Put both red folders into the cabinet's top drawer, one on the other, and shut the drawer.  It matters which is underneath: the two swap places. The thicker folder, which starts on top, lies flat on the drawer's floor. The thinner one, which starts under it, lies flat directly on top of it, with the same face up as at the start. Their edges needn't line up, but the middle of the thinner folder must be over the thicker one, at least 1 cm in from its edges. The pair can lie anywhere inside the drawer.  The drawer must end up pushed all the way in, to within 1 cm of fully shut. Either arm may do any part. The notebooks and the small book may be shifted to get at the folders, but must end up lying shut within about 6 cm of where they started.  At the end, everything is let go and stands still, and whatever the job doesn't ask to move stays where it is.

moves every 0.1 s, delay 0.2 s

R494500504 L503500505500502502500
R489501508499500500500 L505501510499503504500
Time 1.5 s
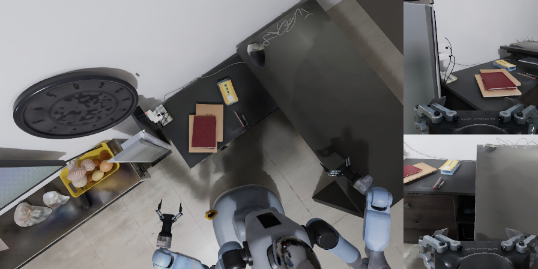C583 R678833262449559563577499563104e707801122 L462831202513524596599498487104e521851092

R473502517497499501496e518482521 L511502520498507508487e480484486
R462502525496499501500e525477533 L516502528498510511487e470478484
R451507528494498500492 L523507535496514513478
R446506532494498501494 L525506540496515515485
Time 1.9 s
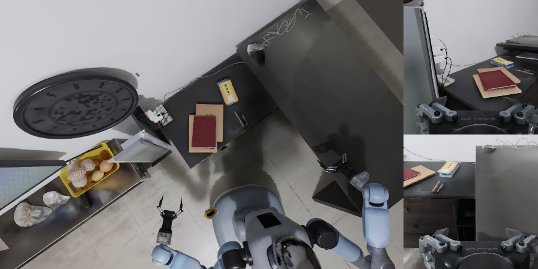C583 R672833269450560562578501562102e712798129 L465831207517526595598506481097e516848091

R441508528494498502492e525480563 L526503544497516517477
R441513523494499501495e519475565 L527503546497517518484e444477514
R441522514492498500492 L526504547496517518477e440471519
R440525509492498501494 L525507545495517518485
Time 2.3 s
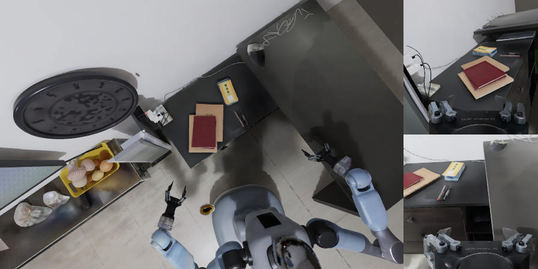C583 R650836282448564557578509562093e722792152 L474834223529537588588526460071e498841094

R441527503492498502491 L522506546496517517480
R441529498492498502494 L520507547497517518486
R443531495492499501492 L517509547496516518482
R444534491491498501494 L516510546496516518488
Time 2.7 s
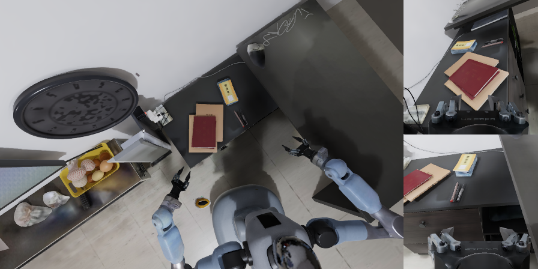C583 R625846286445568549577518562084e724785180 L483836242538550577565544439047e474827105

R444535489491498501491 L513510541496515515485
R471522495495500500494 L504508526497509510490
R470522494495499500500 L502508532497510513493e495516552
R479515498497500500500 L503503525498508509500e500522542
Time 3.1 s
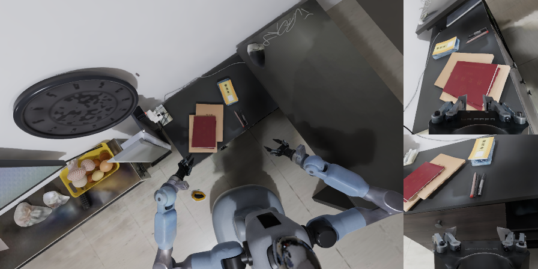C583 R603858283443572540575526560074e718779206 L489840259541563566539553425028e456808124

R468522493495499500495 L508499535500510509492
R457531494493500501495 L504507544498514516493
R448538489493498501492e459514553 L510508552497516517490
R452540492493500501494e457519547 L507505554498515517493
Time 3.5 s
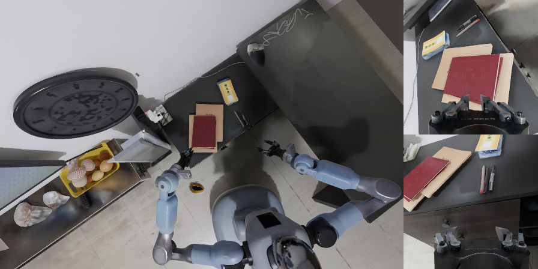C583 R590866281442573535575531558070e709779220 L490845270538573557517555418020e456814144

R451541491493500501493 L505507550497515516493
R453543492495500501495 L504509547496514515495e514479562
R459540493496500501494 L502508542497512514500e512474551
R465538493496500500500e456514526 L500507536498510513500
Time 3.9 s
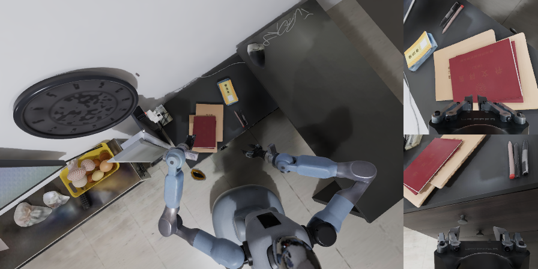C583 R568883277440575527573538556062e691785240 L493849291531584545484552416009e462816174

R476525498e465503519 L500506525498507509495
R487516499 L499505516498504506495
R495507502 L497502508499502503500e500486508
R498503499 L499500502e496488501
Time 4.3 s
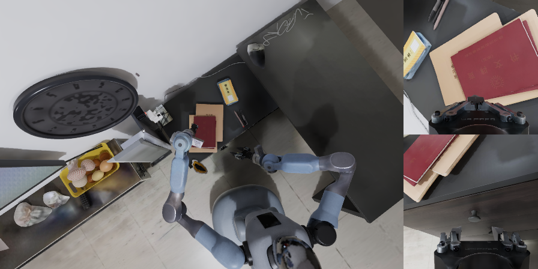C583 R555895274439576524573541554057e676790250 L493852304523589539464545418000e467809190

L496500500
L498500500
hold
hold
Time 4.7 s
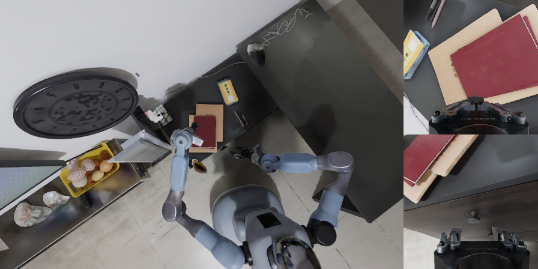C583 R554896274439576524573541554057e674791250 L493852305522590538462544418000e468806192

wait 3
R497504501 L502503505
R494507503 L505506510
R487514506499500500495 L513515520
R481520510499500500495e469501512 L518521529e518496525
R479523511500500500492e465501512 L524529537e527495533
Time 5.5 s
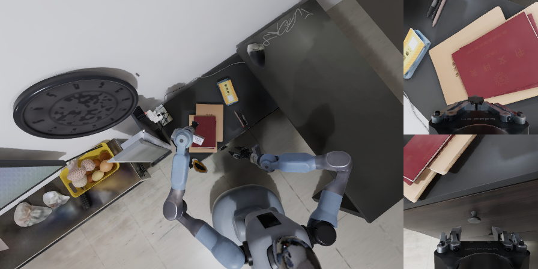C583 R552899275440576524573541554056e671792251 L494854308521590539463544418000e470806195

R482523514501500500494 L523531542
R488517510500501500493 L520533534
R494512506500501500495e482498505 L513533524
R496504504501500500460e485490505 L503527510
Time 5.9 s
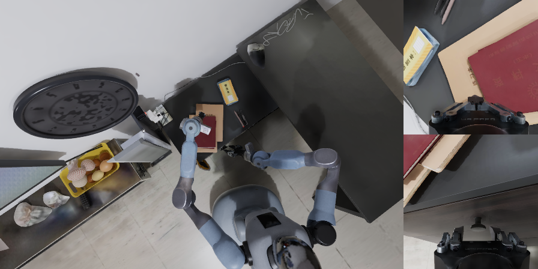C583 R544908278439576523573542554048e660794255 L505865324522589539462545419000e481805207

R500500504501499499460 L500520501
R500499503500500500467 L498511498
R500498502500500500471 L500506498
R501498500500500500471 L501501493
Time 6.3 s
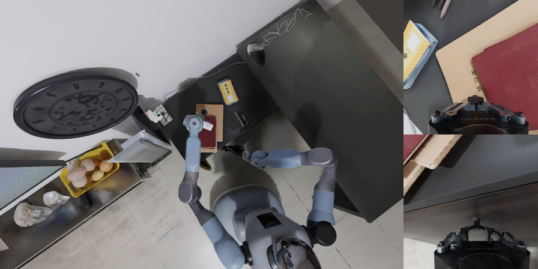C583 R543910278440576523573542554030e655793256 L506874328521590539463544418000e487807212

R502498498501500500471 L501501487
R506499492e498489502 L502501479
R510499487e500487501 L504501475
R514499482 L504501473
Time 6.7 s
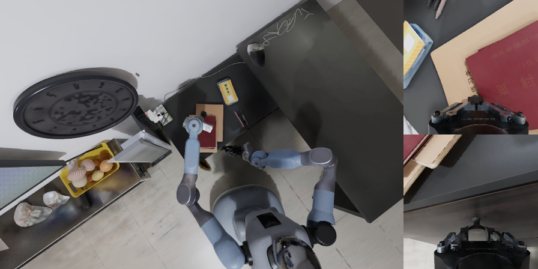C583 R544910278440576524573541554030e655793256 L506874325521590539463544418000e484809209

R516498477 L504502472
R520498471 L504502471
R523499468 L504502471
R524499466 L503491473
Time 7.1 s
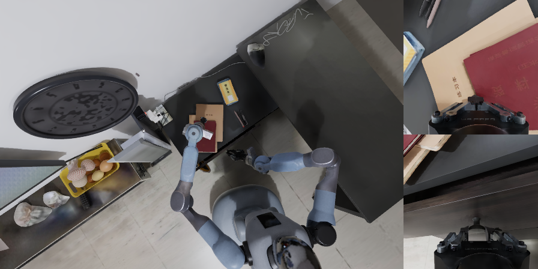C583 R549910270440576524573541554030e658790256 L506873315521589540463545418000e476811200

R524499466e511493497 L503480475500500500500
R524499466e510493498 L503476466508498497514
R524499465 L503478453515497495507
R525499465 L503486439518496494506
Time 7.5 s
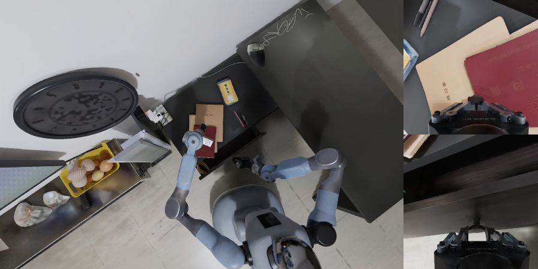C583 R558910257439576524573541554030e663789255 L506868304522588542465547419001e468811188

R525499465 L509487436520496493500
R524499465 L508490432519496493505e480481399
R524499465 L508492431519496493505e488461405
R524499466 L506501435519495493509
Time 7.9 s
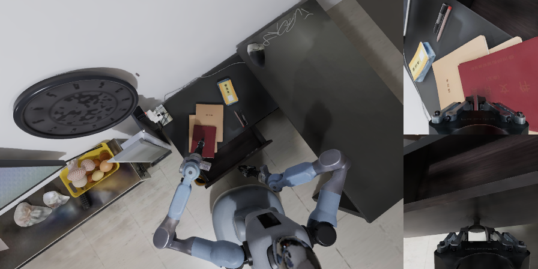C583 R568910243439576524573541555030e668789253 L504861283524570567478571433007e455809153

R514499479 L507508456511497496507
R514499479e516508492 L505514452511497495505
R516499477e520511490 L500515457518495493507
R500500500 L500500500500500500506
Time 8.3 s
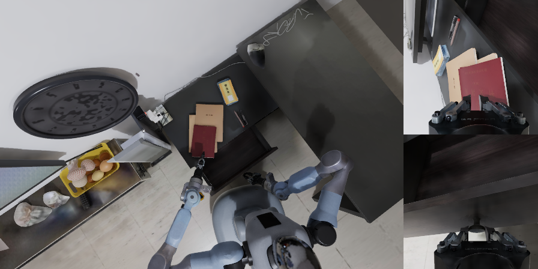C583 R575910233440576524573541554030e670790252 L505859263523548585489588454016e452793126

R500500500500500500490 L500500500500500500500
R499498503 L496473508512499500500
R498499503 L501510490
R498499503 L502502498
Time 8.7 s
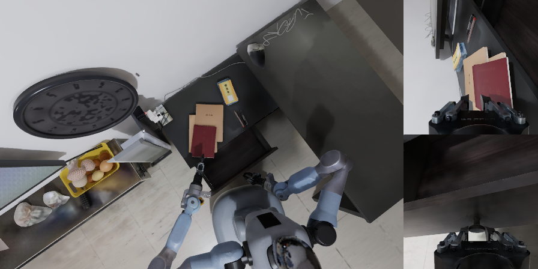C583 R575910233439576524572541556030e670791252 L504858259522535591493594466022e452787123

R499499503e505502498
R499499503e505502498
R498499503
R499499502
